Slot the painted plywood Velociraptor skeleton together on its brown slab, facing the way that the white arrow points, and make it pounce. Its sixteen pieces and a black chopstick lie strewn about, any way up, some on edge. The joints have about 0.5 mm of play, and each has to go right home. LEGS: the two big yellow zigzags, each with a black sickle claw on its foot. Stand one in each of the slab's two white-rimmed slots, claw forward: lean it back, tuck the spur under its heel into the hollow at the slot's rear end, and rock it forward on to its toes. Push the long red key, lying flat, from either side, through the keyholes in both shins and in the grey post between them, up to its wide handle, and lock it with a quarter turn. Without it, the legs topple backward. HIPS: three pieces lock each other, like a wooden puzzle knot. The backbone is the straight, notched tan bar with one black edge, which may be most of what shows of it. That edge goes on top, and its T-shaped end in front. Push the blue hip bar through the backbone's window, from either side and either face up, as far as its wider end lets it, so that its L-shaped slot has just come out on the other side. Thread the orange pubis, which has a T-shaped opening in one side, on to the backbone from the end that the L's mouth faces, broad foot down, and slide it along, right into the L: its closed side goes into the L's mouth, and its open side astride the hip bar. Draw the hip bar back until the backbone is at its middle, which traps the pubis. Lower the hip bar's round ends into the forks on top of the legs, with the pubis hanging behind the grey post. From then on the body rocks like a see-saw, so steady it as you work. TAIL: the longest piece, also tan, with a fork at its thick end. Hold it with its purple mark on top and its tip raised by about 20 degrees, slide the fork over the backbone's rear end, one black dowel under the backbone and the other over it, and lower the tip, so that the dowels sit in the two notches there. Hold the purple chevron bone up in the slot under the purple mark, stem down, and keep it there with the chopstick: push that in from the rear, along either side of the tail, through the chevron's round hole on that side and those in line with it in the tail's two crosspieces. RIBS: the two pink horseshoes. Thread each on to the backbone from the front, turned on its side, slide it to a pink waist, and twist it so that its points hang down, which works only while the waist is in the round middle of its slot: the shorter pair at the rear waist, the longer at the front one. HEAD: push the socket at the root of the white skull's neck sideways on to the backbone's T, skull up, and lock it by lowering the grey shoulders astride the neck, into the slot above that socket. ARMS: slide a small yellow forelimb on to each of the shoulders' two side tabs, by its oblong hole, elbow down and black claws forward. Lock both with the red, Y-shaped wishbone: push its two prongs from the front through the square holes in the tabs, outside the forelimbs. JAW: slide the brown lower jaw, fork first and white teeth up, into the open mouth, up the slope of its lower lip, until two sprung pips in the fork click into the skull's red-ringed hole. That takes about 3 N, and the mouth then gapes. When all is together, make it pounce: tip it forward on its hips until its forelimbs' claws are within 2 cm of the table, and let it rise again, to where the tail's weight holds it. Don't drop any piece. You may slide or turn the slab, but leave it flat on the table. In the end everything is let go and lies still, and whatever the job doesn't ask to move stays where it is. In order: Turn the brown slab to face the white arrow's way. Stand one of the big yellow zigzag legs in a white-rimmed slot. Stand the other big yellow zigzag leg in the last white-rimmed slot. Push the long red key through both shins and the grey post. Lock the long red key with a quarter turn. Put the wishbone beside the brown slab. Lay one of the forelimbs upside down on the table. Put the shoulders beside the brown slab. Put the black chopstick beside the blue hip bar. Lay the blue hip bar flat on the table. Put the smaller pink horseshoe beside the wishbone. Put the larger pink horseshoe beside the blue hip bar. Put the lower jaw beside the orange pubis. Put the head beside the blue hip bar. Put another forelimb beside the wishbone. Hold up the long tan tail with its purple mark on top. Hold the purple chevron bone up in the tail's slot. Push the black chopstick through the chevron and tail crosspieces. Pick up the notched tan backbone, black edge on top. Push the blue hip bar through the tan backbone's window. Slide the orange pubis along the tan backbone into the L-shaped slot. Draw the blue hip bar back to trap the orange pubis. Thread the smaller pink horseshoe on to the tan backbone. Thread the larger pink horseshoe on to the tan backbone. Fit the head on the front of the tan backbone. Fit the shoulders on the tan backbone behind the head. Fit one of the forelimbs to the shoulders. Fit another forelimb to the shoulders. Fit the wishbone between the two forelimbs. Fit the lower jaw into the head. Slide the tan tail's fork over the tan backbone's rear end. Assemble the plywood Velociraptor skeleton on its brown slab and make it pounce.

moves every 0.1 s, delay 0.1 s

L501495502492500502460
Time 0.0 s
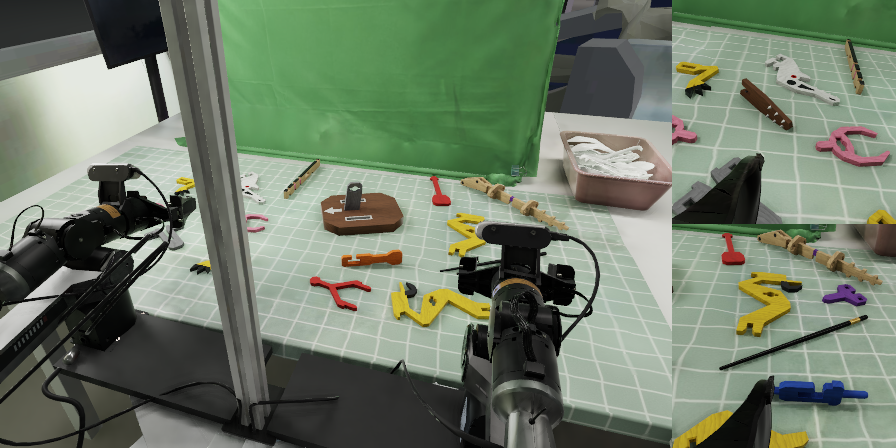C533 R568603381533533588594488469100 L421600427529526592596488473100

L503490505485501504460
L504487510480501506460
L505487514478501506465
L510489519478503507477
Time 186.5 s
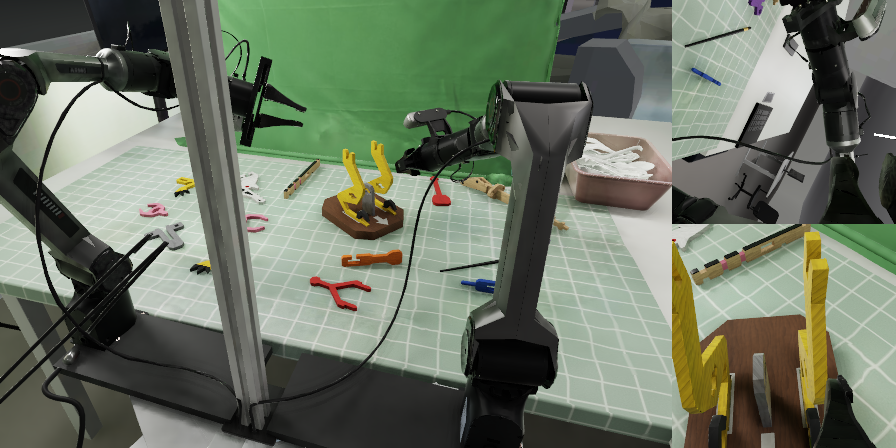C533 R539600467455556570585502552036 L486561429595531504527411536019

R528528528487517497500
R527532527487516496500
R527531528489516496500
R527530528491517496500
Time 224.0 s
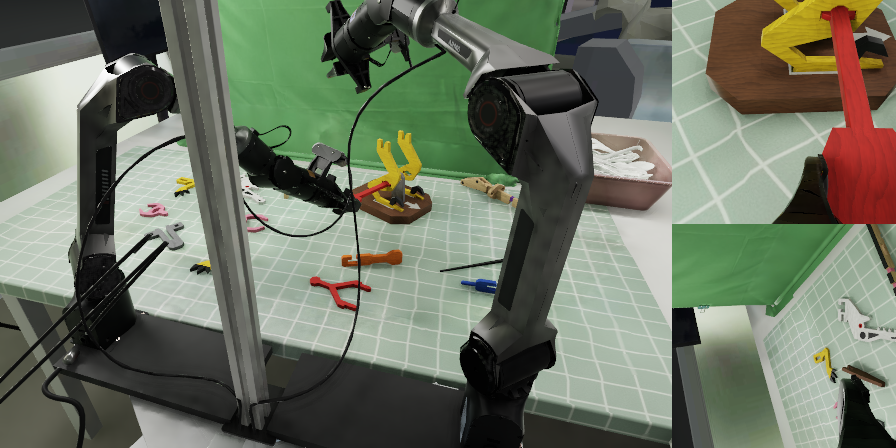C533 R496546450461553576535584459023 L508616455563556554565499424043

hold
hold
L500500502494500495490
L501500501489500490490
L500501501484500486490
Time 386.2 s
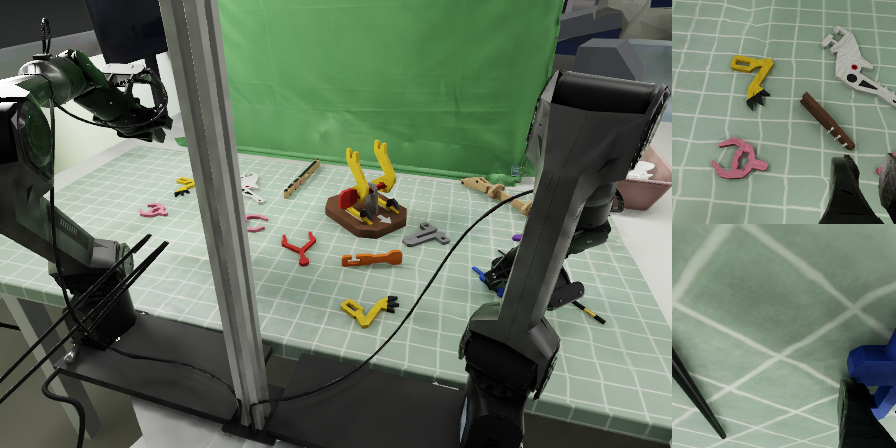C533 R573633406478586545411501454023 L411579455516567573598499480019

hold
hold
R501500500500500500514
R501500500500500500512
R500500500500500500509
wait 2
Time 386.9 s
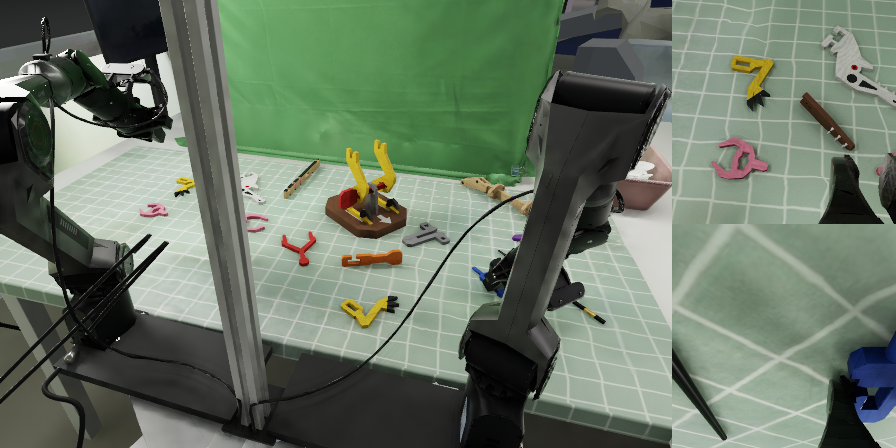C533 R573633406478586545411501454034 L411579455516567573598499480019

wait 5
L497507504495495496540
L494513509490491492540
L492518511487487490540
L491522510484485490527
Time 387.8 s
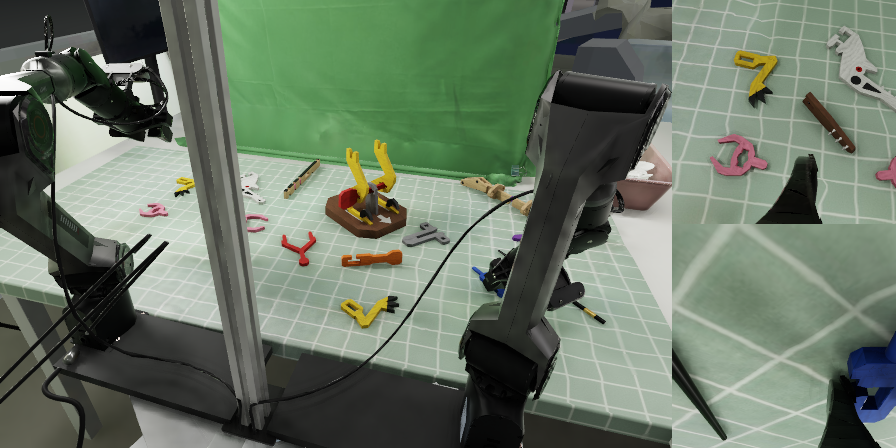C533 R573633406478586545411501454034 L410580457514569571599494486058

L491524509484484490515
L491523508484483491505
L491524508485483491500
L491524508485482492500
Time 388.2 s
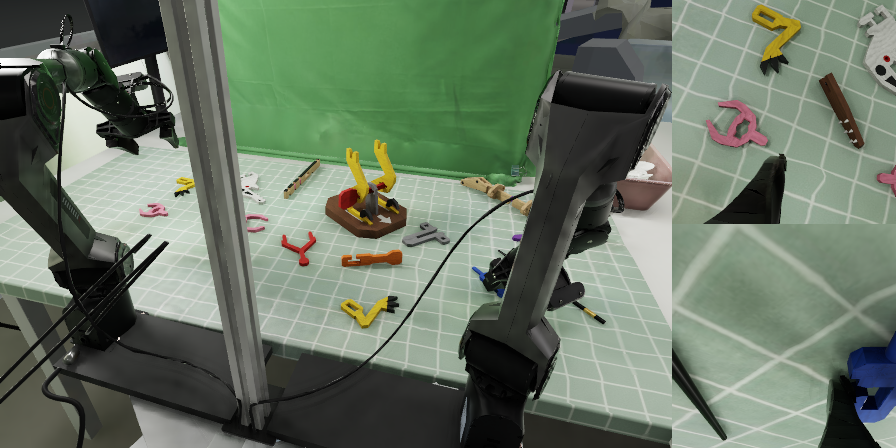C533 R573633406478586545411501454034 L407587461510579560598483506079

L490524508485482493500
L490524507485481494500
L489525507486481495500
L489525506486480496500
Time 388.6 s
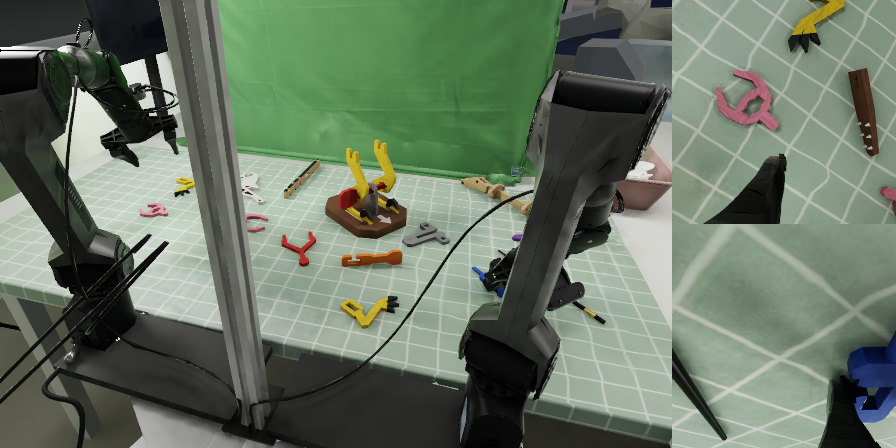C533 R573633406478586545411501454034 L404595465506587549593478529079

L489526506487480497500
L488526506487479498500
L488526505488479499500
L487526505488478499500
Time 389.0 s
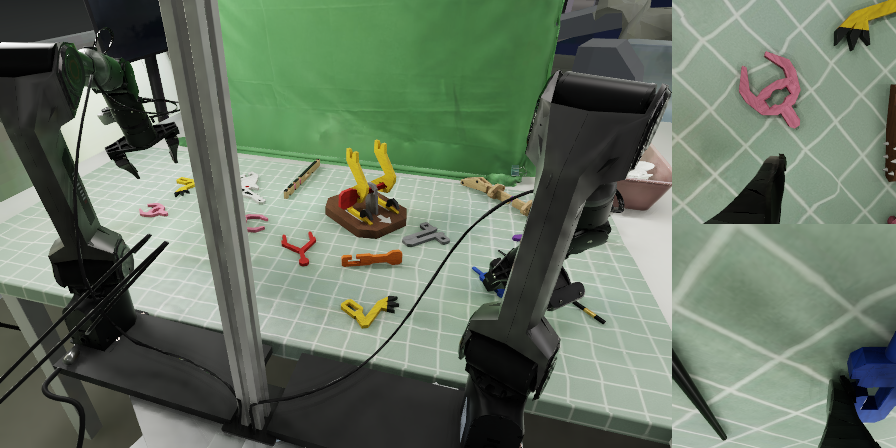C533 R573633406478586545411501454034 L400603468499593538583480552079

L487526505489478500500
L487526504490478501500
L488525503491479503500
L489522502492482503500
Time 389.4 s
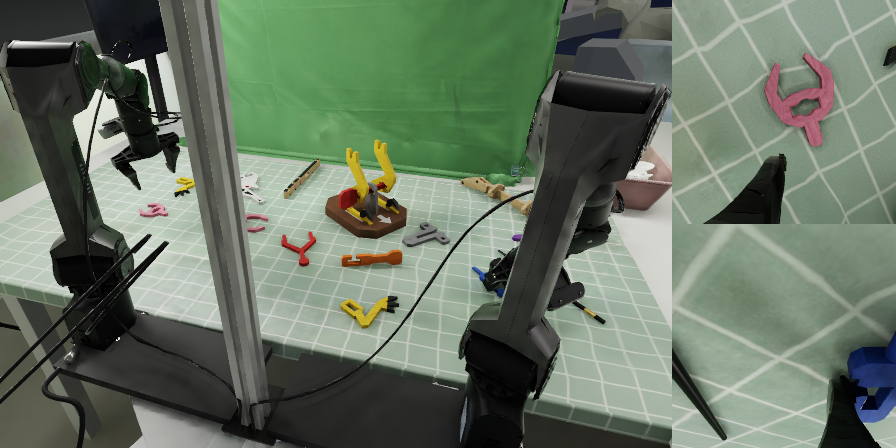C533 R573633406478586545411501454034 L396611471491596526567487573079

L490518501493485503500
L493511499495490502500
L494509497496492502500
L495508497496493502500
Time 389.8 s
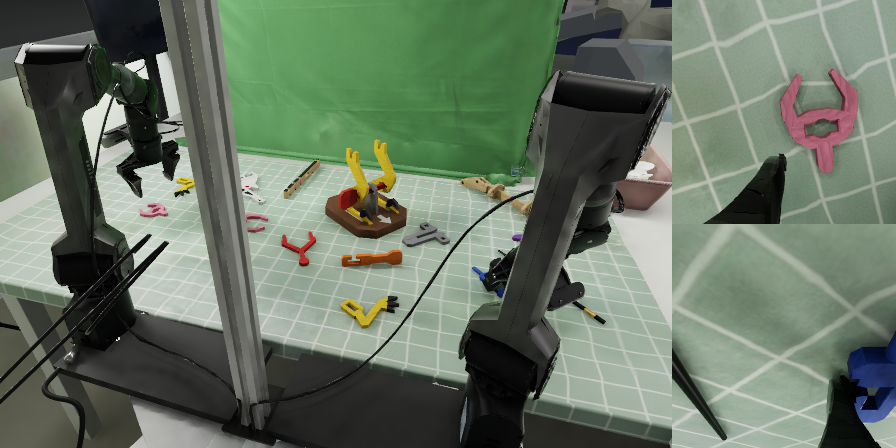C533 R573633406478586545411501454034 L394617473485597520555492583079

L495509497496493502500
L495509497496493502500
L495509497496493503500
L495509498496493503500
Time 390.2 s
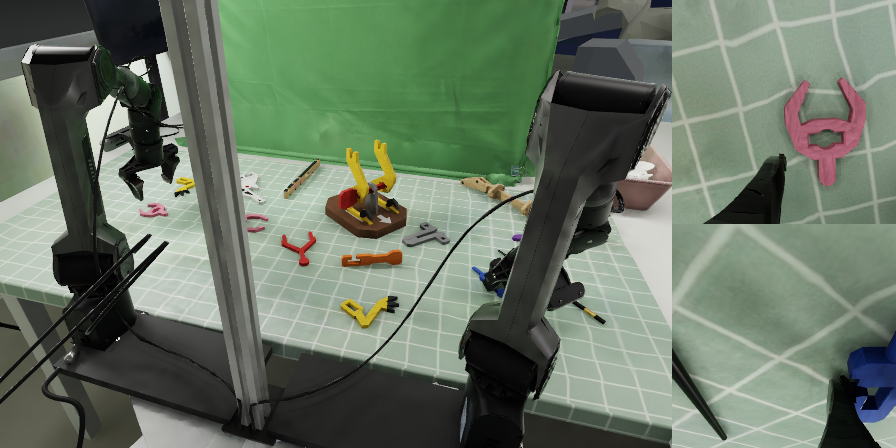C533 R573633406478586545411501454034 L393619474482597517549494587079

L496507497496494502500
L496504496497497501500
L497501495497498501500
L498501494
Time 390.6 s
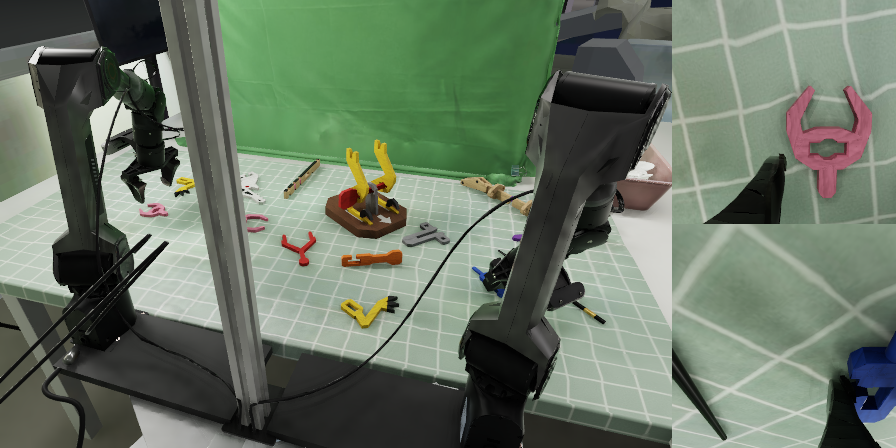C533 R573633406478586545411501454034 L392621475479597515544496589079

L498501494
L498501494
L499501495
L499501496
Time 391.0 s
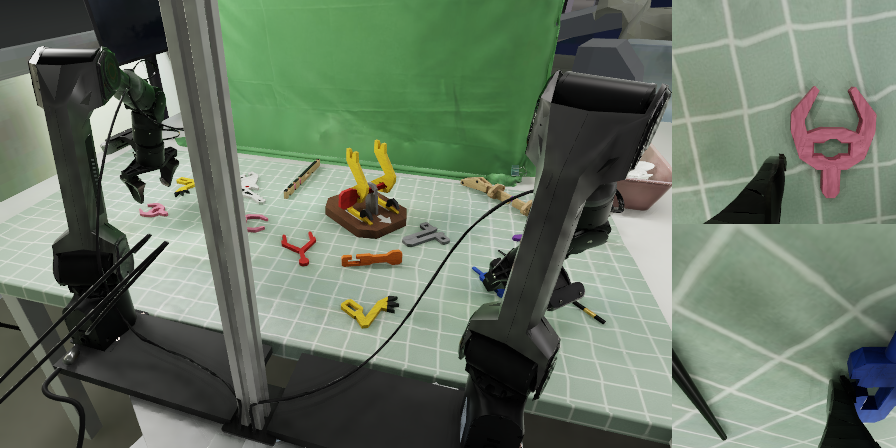C533 R573633406478586545411501454034 L392621474479597513544497590079

L499501498
hold
hold
L498511500
L496519501
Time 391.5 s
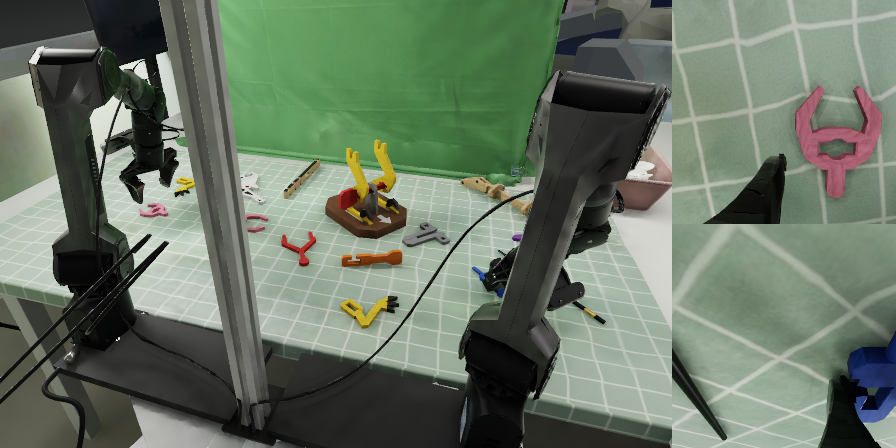C533 R573633406478586545411501454034 L391621474478597512544499590079

L496518502
L496517503
L495515504
L495515503
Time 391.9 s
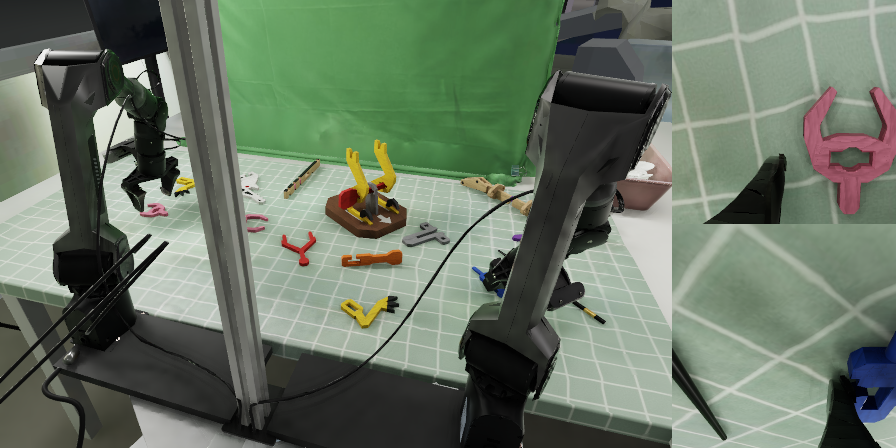C533 R573633406478586545411501454034 L391627473478597510544501590079

L495513503
L496510503
L496509503
L497509503
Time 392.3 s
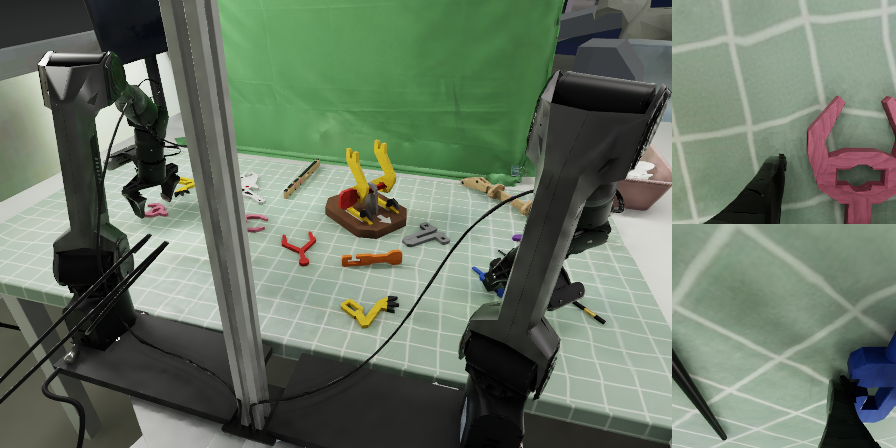C533 R573633406478586545411501454034 L390631474478597510544500590079

L497509502
L497509502
L497506502
L497504502
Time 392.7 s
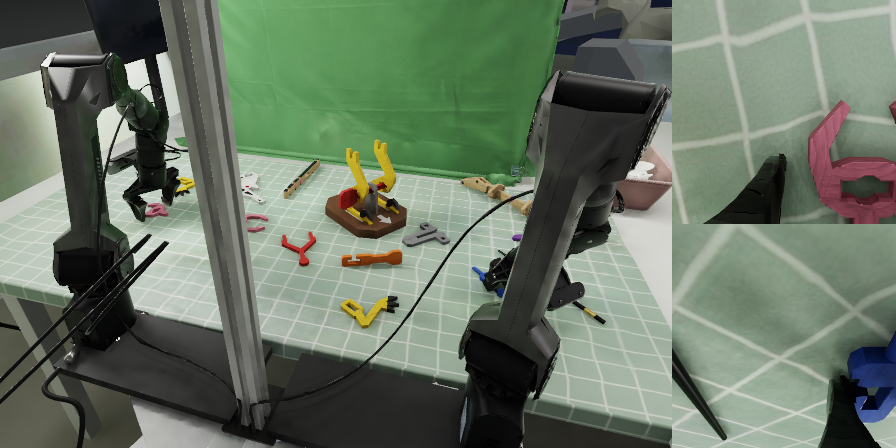C533 R573633406478586545411501454034 L390634474478597510544500590079

L497502502
L498502501
L498502501
L498502501
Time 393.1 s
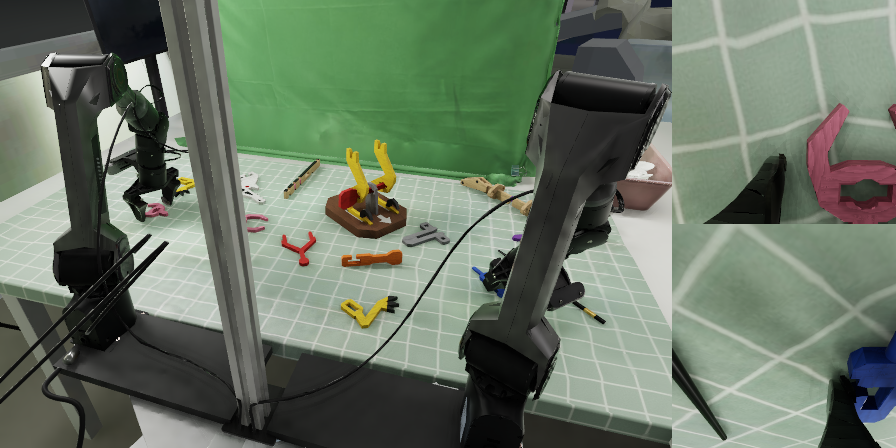C533 R573633406478586545411501454034 L390634474478597511544500590079

L498502500
L499502500
hold
hold
L499502499500500500460
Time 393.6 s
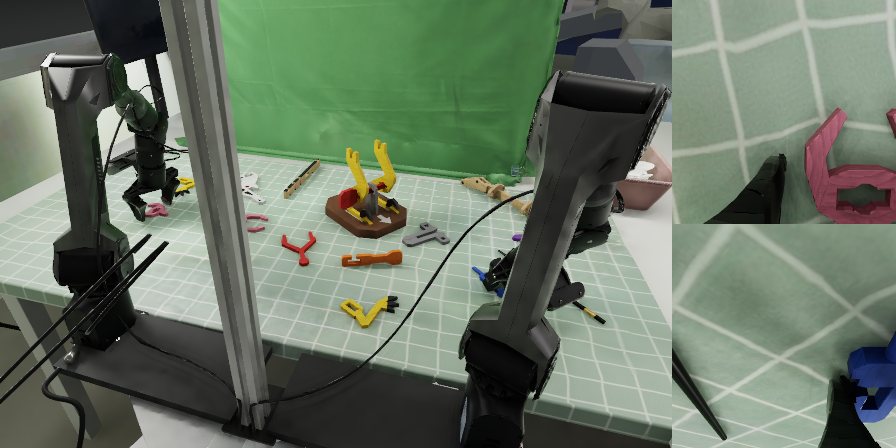C533 R573633406478586545411501454034 L389634475478597512544499590079

L500501499500500500460
L501502499499500500460
L502501500499500499460
L502501500500500499460
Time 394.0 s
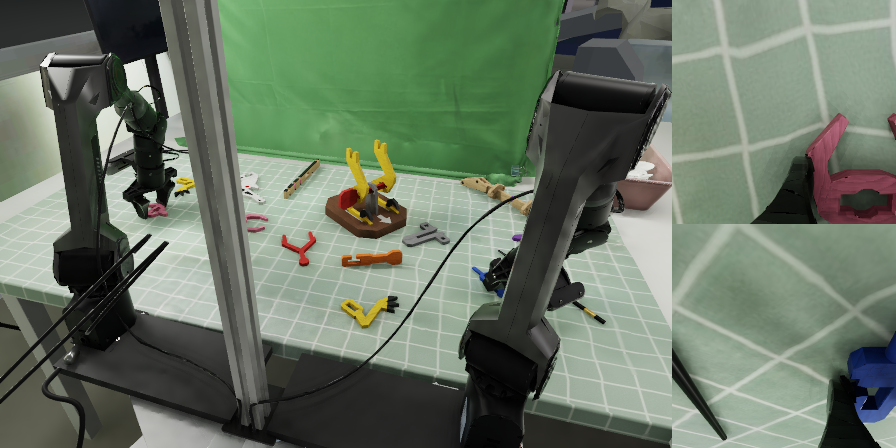C533 R573633406478586545411501454034 L389634474478597512544499590055

L502501500500500499460
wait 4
L501487500
L501474500
L515470498500503500490
L528468497501506500490
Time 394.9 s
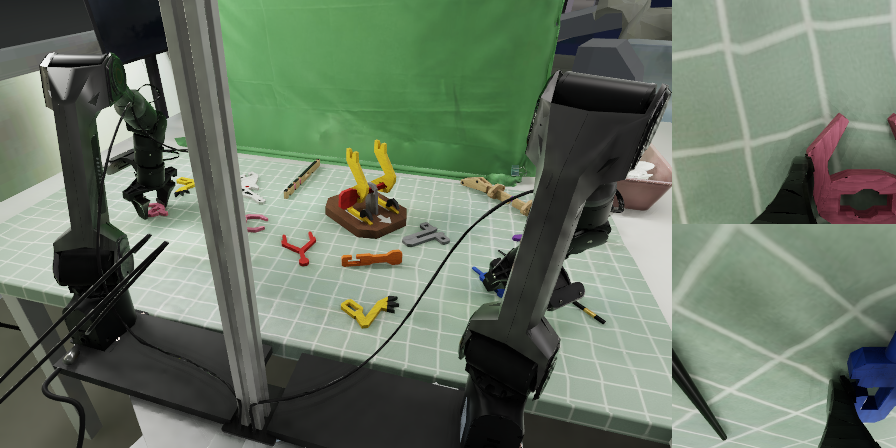C533 R573633406478586545411501454034 L389632474479597511544500590055

L532473498502507500490
L537477495502508500490
L539481490502509500490
L542482487501509500490
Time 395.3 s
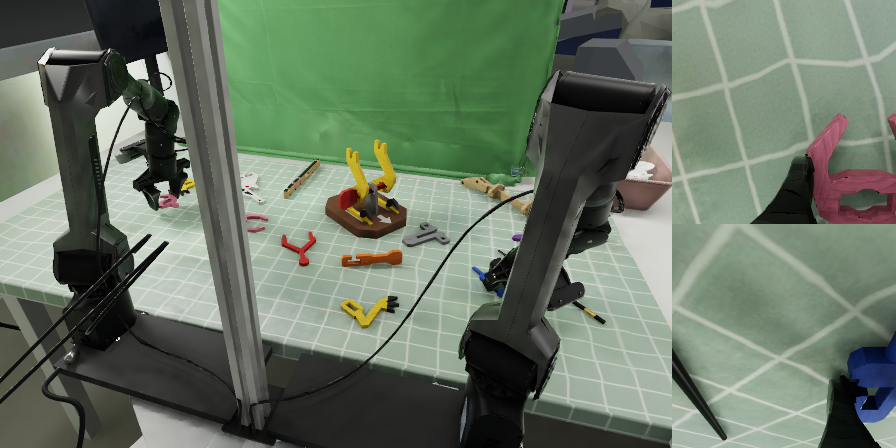C533 R573633406478586545411501454034 L399627473480597513552499586055

L530484491501506500490
L529486490501506500490
L533487487502507500490
L539487484502509500490
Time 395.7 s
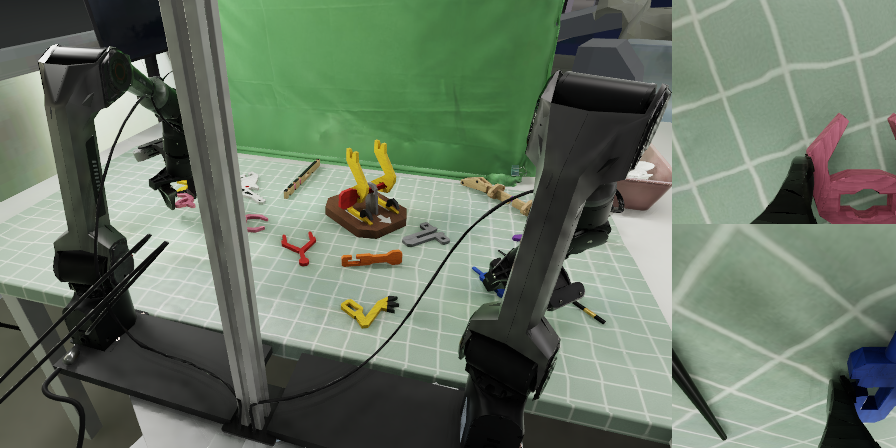C533 R573633406478586545411501454034 L411625469481597515559499581055

L529488489502507500490
L528489488501507501490
L530491485501509501490
L536491482501510501490
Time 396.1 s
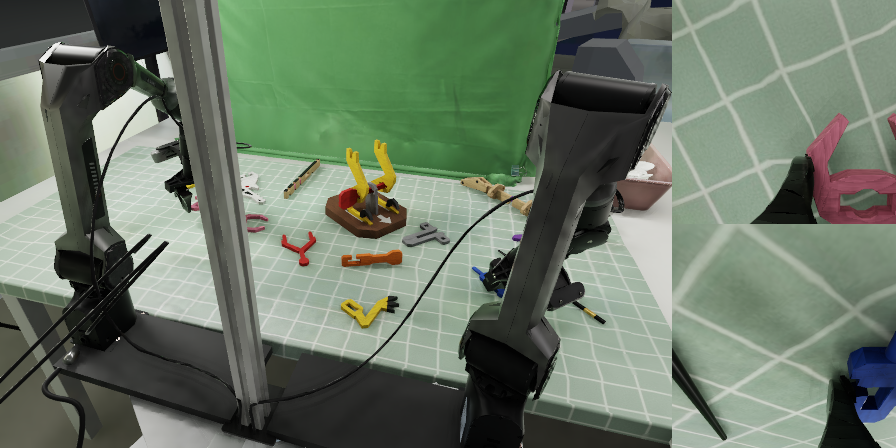C533 R573633406478586545411501454034 L422624465483597516566499575055

L526491487502508501490
L525491486502508501490
L528492482502509501490
L534493479502510500490
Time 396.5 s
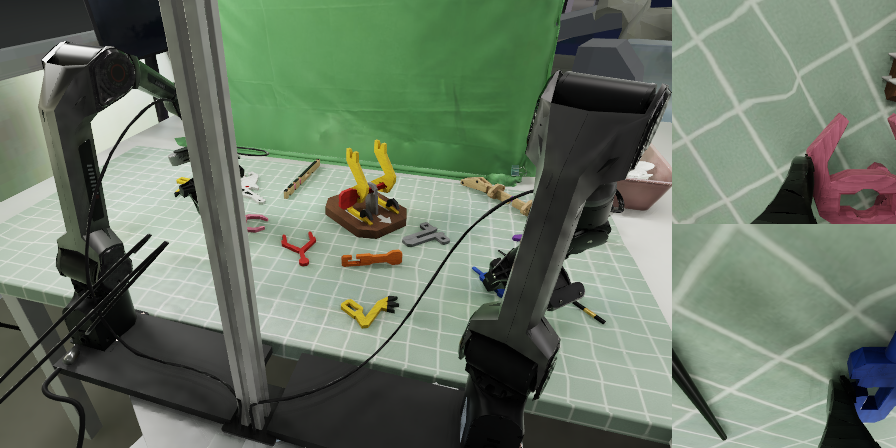C533 R573633406478586545411501454034 L432624459484597518573500568055

L525493485502508500490
L524493484502508500490
L527493480503509500490
L532494475503511499490
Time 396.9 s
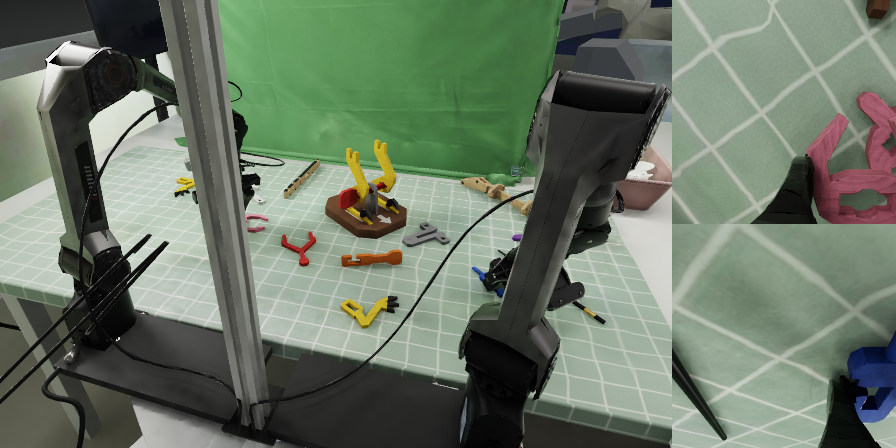C533 R573633406478586545411501454034 L441625452485597518580501560055

L524493483503508499490
L522493482503509499490
L525493478503510499490
L529494472503512499490
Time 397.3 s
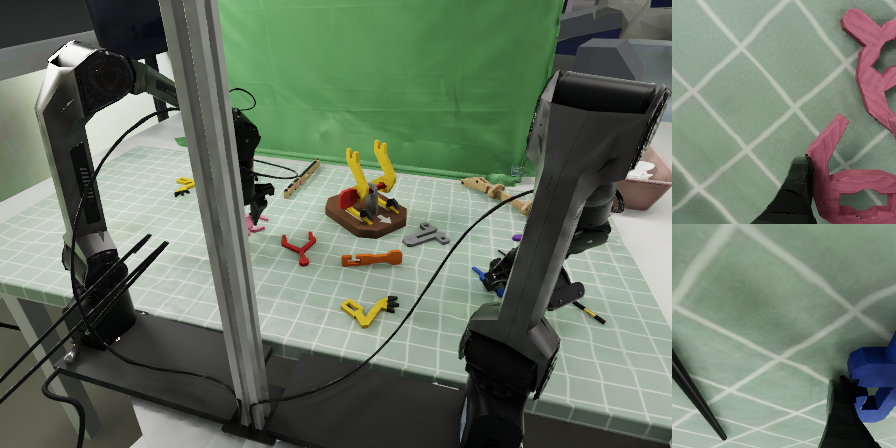C533 R573633406478586545411501454034 L449626444487597520586501552055

L522493480503509499490
L520494479503509498490
L521494475503510498490
L524495468503512498490
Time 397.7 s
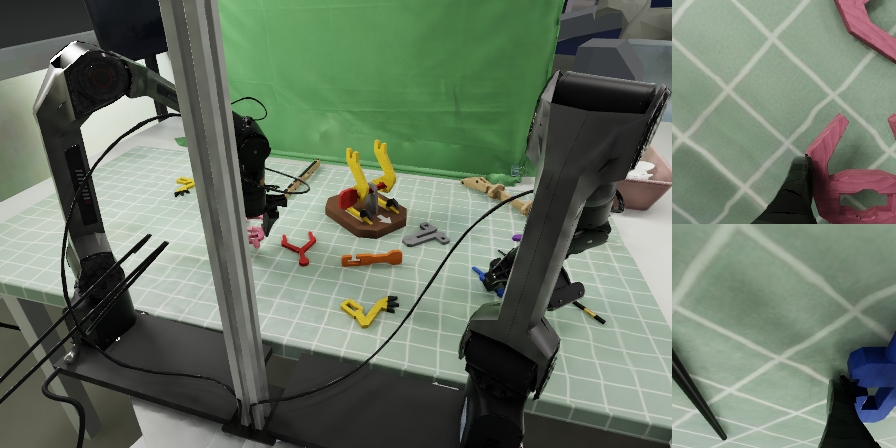C533 R573633406478586545411501454034 L456627436489597521591501542055

L518494477503509498490
L516493478502509498490
L514493478502509498490
L514494476502509498490
